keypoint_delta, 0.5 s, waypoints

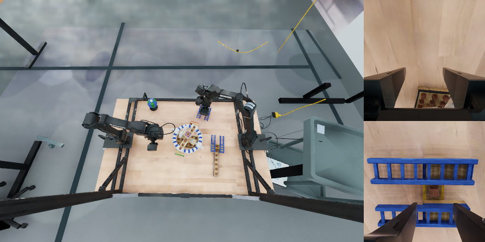R 187 971 546, -1 100 1, 33 0 94, 36. L -178 970 288, 26 97 0, 3 -1 100, 55. Camera 1046, 0 91 41, 100 0 0

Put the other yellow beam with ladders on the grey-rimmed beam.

R500543503498501496501501504 L500500500500500504500500495
